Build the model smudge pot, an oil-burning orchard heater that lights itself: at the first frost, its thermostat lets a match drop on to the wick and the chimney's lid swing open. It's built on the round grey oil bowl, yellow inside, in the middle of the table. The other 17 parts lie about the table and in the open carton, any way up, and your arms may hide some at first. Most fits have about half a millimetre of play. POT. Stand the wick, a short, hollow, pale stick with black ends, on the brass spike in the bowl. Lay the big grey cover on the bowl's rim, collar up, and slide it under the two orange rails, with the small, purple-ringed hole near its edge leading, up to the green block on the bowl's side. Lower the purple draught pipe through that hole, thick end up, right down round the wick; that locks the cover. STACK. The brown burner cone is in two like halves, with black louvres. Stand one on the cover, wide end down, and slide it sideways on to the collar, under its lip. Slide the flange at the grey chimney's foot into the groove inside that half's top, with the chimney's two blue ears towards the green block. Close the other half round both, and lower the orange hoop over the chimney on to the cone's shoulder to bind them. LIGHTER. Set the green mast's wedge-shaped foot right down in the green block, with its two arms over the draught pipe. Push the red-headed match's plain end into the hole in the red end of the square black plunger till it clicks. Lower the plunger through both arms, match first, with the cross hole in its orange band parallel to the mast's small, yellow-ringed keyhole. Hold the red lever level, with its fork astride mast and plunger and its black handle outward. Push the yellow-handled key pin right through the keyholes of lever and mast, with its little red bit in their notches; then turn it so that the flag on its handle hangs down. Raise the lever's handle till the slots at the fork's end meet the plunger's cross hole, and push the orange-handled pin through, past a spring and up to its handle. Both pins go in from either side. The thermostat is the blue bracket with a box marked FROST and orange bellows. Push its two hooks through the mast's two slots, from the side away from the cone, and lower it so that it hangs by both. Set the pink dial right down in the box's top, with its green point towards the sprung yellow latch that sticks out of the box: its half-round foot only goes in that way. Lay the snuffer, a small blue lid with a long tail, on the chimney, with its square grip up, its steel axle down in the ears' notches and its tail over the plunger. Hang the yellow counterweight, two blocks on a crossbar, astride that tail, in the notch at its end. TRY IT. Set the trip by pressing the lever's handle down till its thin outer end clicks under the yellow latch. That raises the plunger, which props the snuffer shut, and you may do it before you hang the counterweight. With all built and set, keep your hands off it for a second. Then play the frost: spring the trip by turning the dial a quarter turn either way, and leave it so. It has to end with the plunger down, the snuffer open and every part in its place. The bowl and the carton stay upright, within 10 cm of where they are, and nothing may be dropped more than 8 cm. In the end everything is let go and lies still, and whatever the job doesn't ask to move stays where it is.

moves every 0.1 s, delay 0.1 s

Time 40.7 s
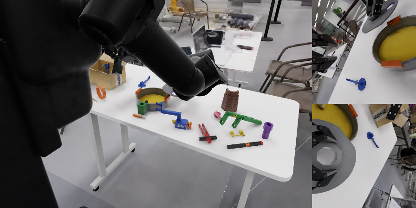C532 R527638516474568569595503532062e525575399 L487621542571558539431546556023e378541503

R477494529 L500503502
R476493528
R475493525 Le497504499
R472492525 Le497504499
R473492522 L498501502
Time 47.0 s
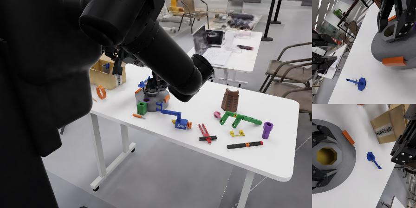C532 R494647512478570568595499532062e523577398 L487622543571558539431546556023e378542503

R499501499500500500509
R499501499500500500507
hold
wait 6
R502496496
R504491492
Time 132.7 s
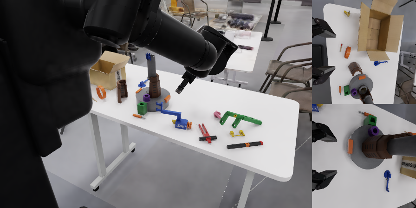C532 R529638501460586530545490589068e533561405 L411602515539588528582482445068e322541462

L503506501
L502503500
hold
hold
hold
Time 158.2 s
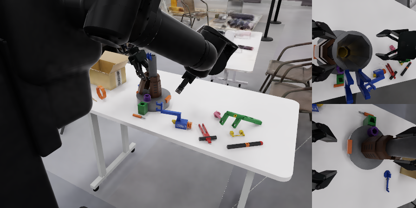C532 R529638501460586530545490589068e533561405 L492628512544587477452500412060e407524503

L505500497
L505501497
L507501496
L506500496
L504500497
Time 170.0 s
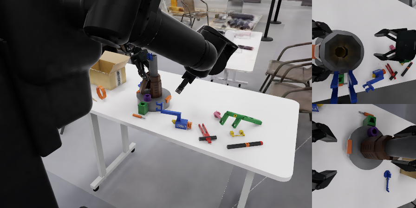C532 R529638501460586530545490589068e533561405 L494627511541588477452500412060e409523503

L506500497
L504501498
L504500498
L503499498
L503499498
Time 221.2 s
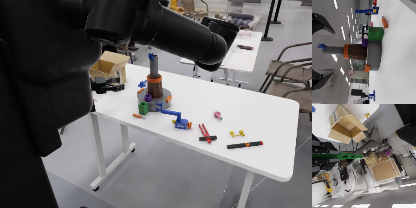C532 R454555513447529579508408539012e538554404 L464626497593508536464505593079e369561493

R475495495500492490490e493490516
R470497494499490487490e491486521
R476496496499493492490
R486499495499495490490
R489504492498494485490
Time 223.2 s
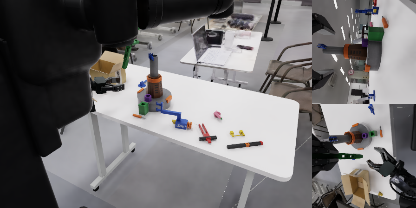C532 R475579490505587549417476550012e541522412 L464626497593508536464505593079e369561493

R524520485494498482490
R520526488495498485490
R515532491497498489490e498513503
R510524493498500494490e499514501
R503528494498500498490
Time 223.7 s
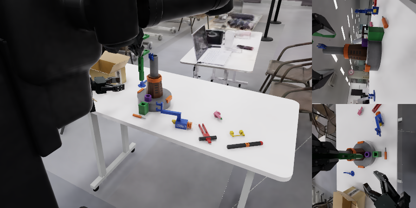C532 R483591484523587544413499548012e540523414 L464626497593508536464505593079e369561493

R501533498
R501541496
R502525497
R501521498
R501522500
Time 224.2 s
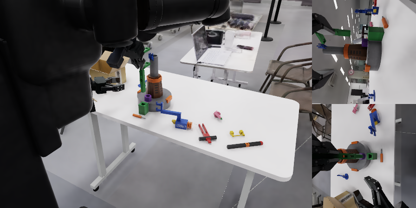C532 R484603485524586545412499548012e539529415 L464626497593508536464505593079e369561493

R501526497
R501521498
R501517498e498514500
R501512498e498512499
R500511498
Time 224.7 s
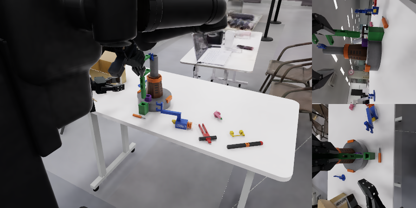C532 R483612484523587544412500548012e538534415 L464626497593508536464505593079e369561493

R502509500
R501509499
R501510499
R501510499
R501508499
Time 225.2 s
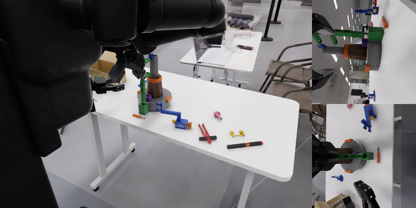C532 R484615485524587544412500548012e537536415 L464626497593508536464505593079e369561493

R500505498
R500502499
R500502499
R501502499
R501502499
R501501499
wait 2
R500501498499500500490
R499501497498500501490
R499500498
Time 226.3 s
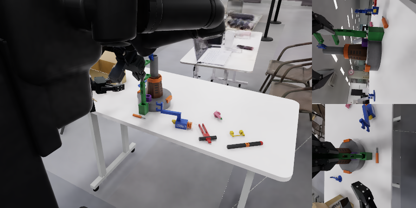C532 R483617484523588542412500548012e537537415 L464626497593508536464505593079e369561493

hold
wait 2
R501501500
R501503500
R501505500
R500506500
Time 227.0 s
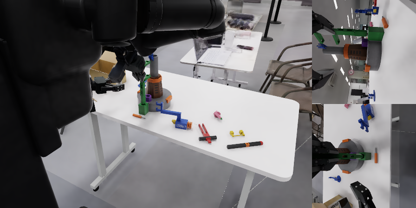C532 R484617484523588542412500548012e537537415 L464626497593508536464505593079e369561493

R500507500
R499507500
R499510500
R499512500
R500513500
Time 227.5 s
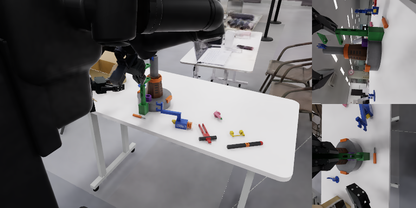C532 R484621484523588542412500548012e536539415 L464626497593508536464505593079e369561493

R500511500
R500509500
R500508500
R499506500e499509498
R500507500e499510498
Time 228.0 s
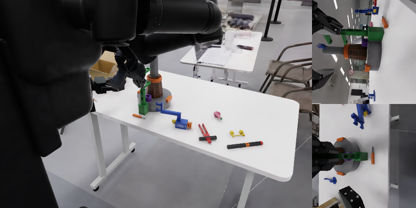C532 R484625484523588542412500548012e535542415 L464626497593508536464505593079e369561493

R500507500
R500505500
R500503500
hold
hold
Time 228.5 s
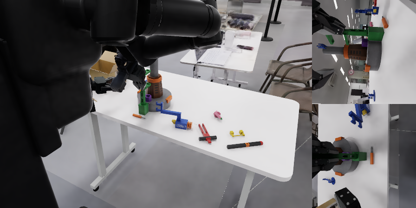C532 R484627484523588542412500548012e535544415 L464626497593508536464505593079e369561493

hold
hold
hold
hold
hold
R500500500500500499514
R500500500500500499509
R500500499500500500507
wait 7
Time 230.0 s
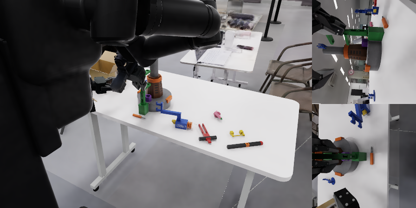C532 R484627484523588542412500548020e535544415 L464626497593508536464505593079e369561493

R498494498
R497489495
R496480491
R497476487
R506478481499503502500
R517483476498506503500
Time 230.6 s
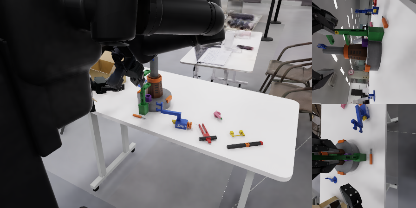C532 R484618476523588541414499550020e539541410 L464626497593508536464505593079e369561493

R515490484499505502500
R516494484499505503510e514501478
R522495479498507504510
R528496474497508504507
R516497485498505502500
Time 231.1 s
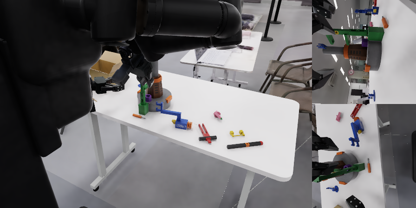C532 R494616467522591536419497559029e547539399 L464626497593508536464505593079e369561493

R516497486498505502500
R521496480498506503500
R528495475498508504500
R517497484498505503500
R518497486498505502500e506500475
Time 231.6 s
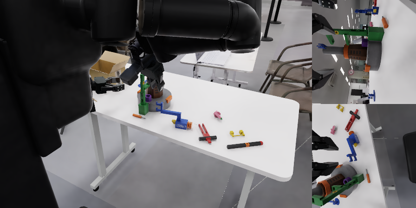C532 R503614458521593530426495567029e552537385 L464626497593508536464505593079e369561493

R523496481498506503500e507499467
R529497475497509504500
R517498485498506503500
R518498487498506503500
R524497483497507504500
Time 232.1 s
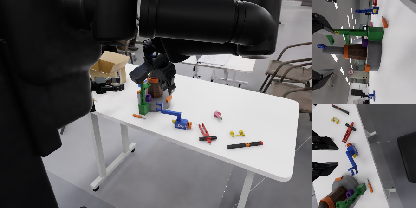C532 R513613449519595524434494575029e555535372 L464626497593508536464505593079e369561493

R532497479497510504500
R521497488499506502500
R521499488498506502500
R526499484497508504500
R534499482497511505500
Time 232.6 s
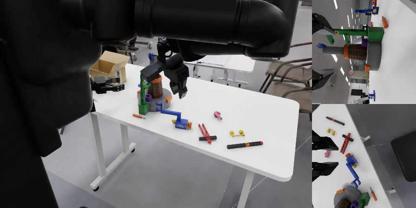C532 R525613440515597517445494583029e555532360 L464626497593508536464505593079e369561493

R522499490499507503500
R522504491499506502500
R525509488498507503500
R531512485497509503500
R529517487497508504500
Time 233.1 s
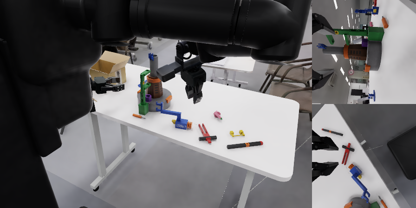C532 R538615434512599512456494590029e554531351 L464626497593508536464505593079e369561493

R528522489497507504500
R529524489497507503500e498508497
R517515492498505502500e499508498
R516515492498505502500
R521520492498505503500
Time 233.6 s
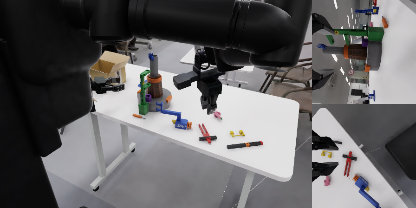C532 R549624430508599508466495594029e553533349 L464626497593508536464505593079e369561493

R528524491497507503500
R516516494498504502500
R516516494498504502500
R520521493498505504500
R526524491497506503500
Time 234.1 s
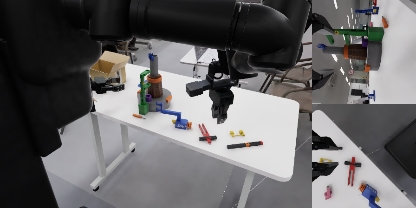C532 R560634426503600504475497597029e553534351 L464626497593508536464505593079e369561493

R516516494498504502500
R511514496499503502500
R510516497499503502500
R511517496498503502500
R507514497498502502500
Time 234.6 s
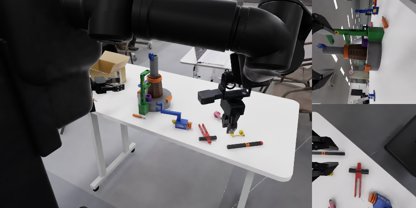C532 R568642423501600501482499598029e554537355 L464626497593508536464505593079e369561493

R506510497
R504508498500501501500
R502507499
R501508500
R500508500
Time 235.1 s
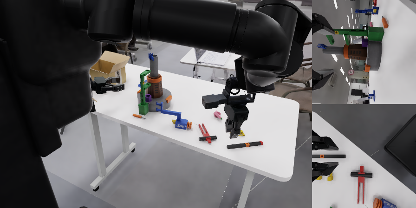C532 R571646422500600501483499599029e554539358 L464626497593508536464505593079e369561493

R501508500499501501500
R501508500
R499505500
R498502500
hold
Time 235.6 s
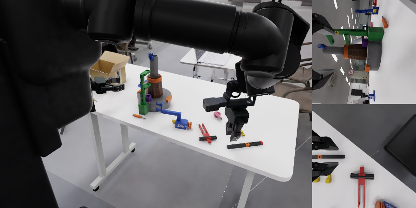C532 R571648422499600500485500599029e554540360 L464626497593508536464505593079e369561493

hold
hold
hold
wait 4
R499506500
R499513500
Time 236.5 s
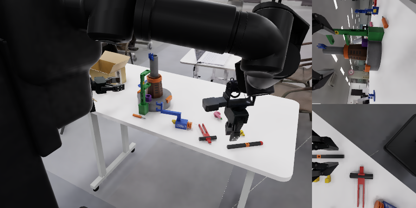C532 R571649422499600500484499599029e553541361 L464626497593508536464505593079e369561493

R499519499
R500522499
R500520499
R501516499
R501511499
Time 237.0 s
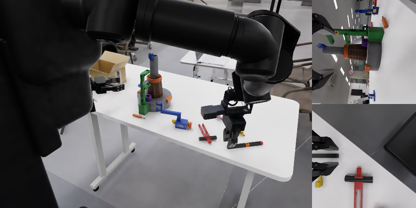C532 R570659423499600500485499599029e553545364 L464626497593508536464505593079e369561493

R501508499
R501505499
R501503499
R500502500500499499471
R500501500500499499471
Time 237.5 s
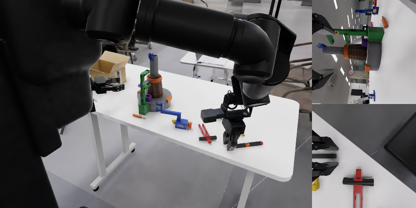C532 R571660422499600500484500599019e552546366 L464626497593508536464505593079e369561493

R500500500500500500481
R500500500500500500489
R500500500500500500489
R500500500500500500489
R500497500
R500493500
R501485500
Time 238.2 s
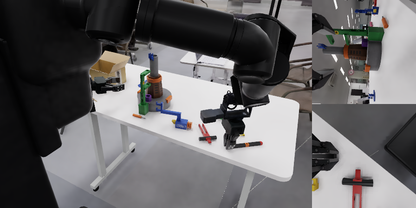C532 R570660422499600500483500599012e553546365 L464626497593508536464505593079e369561493

R503478501
R504483503
R503492503
R502497501
R502498501
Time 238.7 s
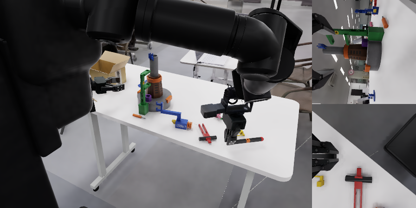C532 R570655422499600500484500599012e553543363 L464626497593508536464505593079e369561493

R502498501
R502498501
R502498501
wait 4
R493492503501500502490 L497501501498497501460
R485484506502500505490 L494502503495495502460
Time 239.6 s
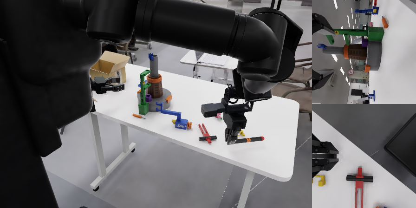C532 R569653422498600500484499599012e553542362 L464626497592509537462505593069e369561493

R480477510503499507490 L491503505492493502460
R477474512503499508490 L491503506491492502479
R477473513503499508490 L491502505491491502490
R486483508502500504490 L494501503495495501500
R486483507502500504490 L494501503495495501500
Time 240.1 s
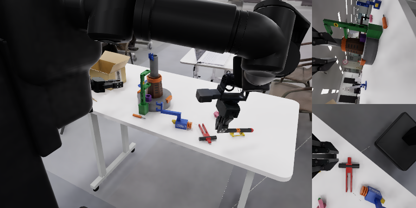C532 R560642428486599505484493599012e554539359 L460628499587517547451516586029e366559493

R480478508502500507490 L491502505493492502500
R477473512503499508490 L490503505491491502500
R486483508502499504490 L494502503494495501500
R485483507502499505490 L494501503495495501500
R480478509502500507490 L492502505493493502500
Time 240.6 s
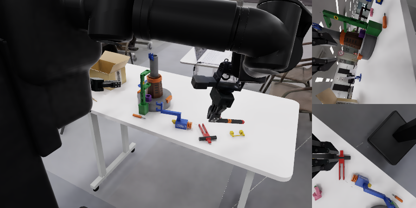C532 R549631432474596508485488598012e554536356 L456630502579527555439525575029e364558493

R477473512503499508490 L490502506491491502500
R486483508502499504490 L494500503495495501500
R486484507502499504490 L494501503495495501500
R480478508502500507490 L492503505492492502500
R476473512503500508490 L490502506491491502500
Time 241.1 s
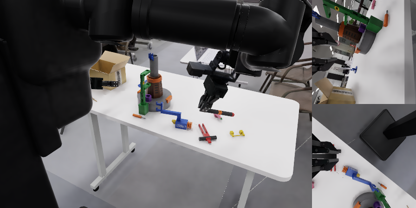C532 R541621436464593511486484598012e554535355 L452631504572536560430531564029e362557493

R486483508502499504490e499502497 L495500504495495501500
R486484507502499504490e499503497 L495500504495495501500
R480480508502500507490 L492502505493493501500
R475475510503500509490 L491501506492492501500
R485484507502499505490 L495499504495495501500
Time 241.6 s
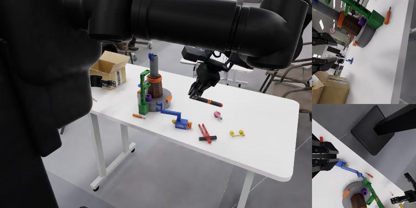C532 R531610441454587514489478597012e554534354 L447633506563546563422536551029e360555493

R486484507502499504490 L496499504495495501500
R480478509502500506490 L493502505492492502500
R475472511503499508490 L492501506491491501500
R486483507502499505490 L496499504495495500500
R486484507502500505490 L495499504495495501500
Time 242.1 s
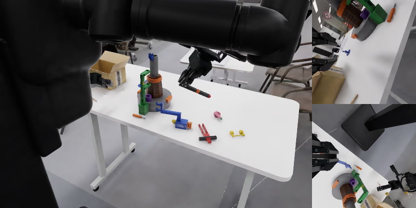C532 R522600444445582517491474596012e554533354 L444634507554556563416540536029e358552493

R479478510502500507490 L492501505493493502500
R475472512503499508490 L492500506492491501500
R484483508502499504490 L496499505495495500500
R484484507502499504490 L496499505495495500500
R478478510503499507490 L493501506493492502500
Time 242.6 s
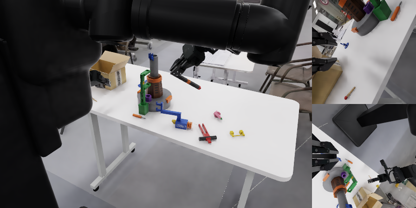C532 R514591448437576519494471595012e554532355 L440636509545564562411541522029e356550493

R474472512504499508490 L493500506492491502500
R484483508502499504490 L497499504495495500500
R484483508502499505490 L496499504495495500500
R479478510502499507490 L492501505493493502500
R475473511503499508490 L492500507492492502500
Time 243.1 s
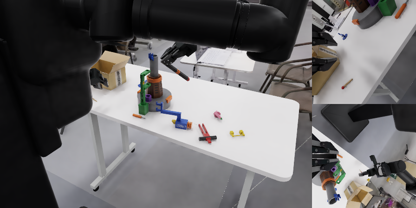C532 R503578453428566522497466594012e555532358 L435638511534575557408539504029e354548493

R484483507502499505490e500506505 L496499505495495500500
R484483507502499505490e500506505 L497498505496495500500
R478479509502500507490 L493501504493492502500
R473474511503499508490 L492500506492491502500
R474474514503500510490 L491500508490490501500
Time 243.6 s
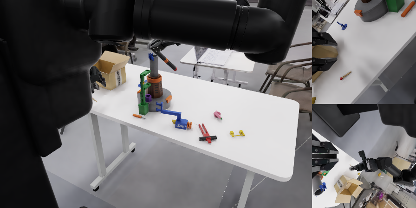C532 R494567458420555524502462593012e555533361 L431640513524583551407535486029e353546493

R474475516503501512490 L489501509489489501500
R481483511502501509490 L495498508493492501500
R484490512500503511490 L494499508493492501500
R483492517499505515490 L489503508489489502500
R483494519498506517490 L487502512488487503500
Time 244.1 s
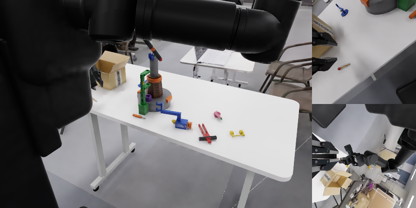C532 R485559466412536531517463591012e555537366 L425642515512593536411526463029e351543493

R483495520498506518490 L488500513488486503500
R484496520498507518490e494523511 L488500512488486502500
R484496519498507518490e493525511 L487501512488487502500
R484495519498507519490 L486502512488487503500
R484495520498506519490 L487502512489487503500
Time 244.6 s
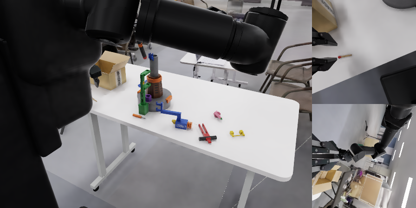C532 R478556477410508542539474589012e552546372 L418644518500599514422509438029e352542493

R484495520498506519490 L490506511490489502500
R484495520498507518490 L491511509491490502500
R483495519498507518490 L493513506495494502500
R483495519499506519490 L497513503498497501500
R484495519499506519490 L499508500
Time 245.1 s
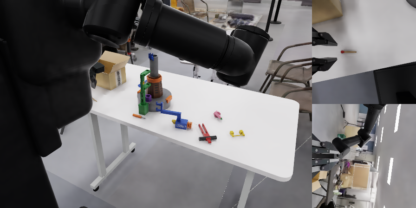C532 R471553486416484552554490584012e547556378 L414649521496600504430500429029e353542494

R485496520498507518490 L500503500
R490496520497508517490
R495498519496509516490
R506502519494512513490
R514505519492513510490e489516496
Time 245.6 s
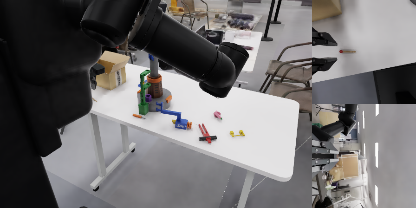C532 R470552498436467569569514571012e540567382 L414649521496600503430500428029e354543495

R519506518492514509490e492513494
R520506518492515509490
R520507517491514509490
R520506517491514509490
R520506517491514508490
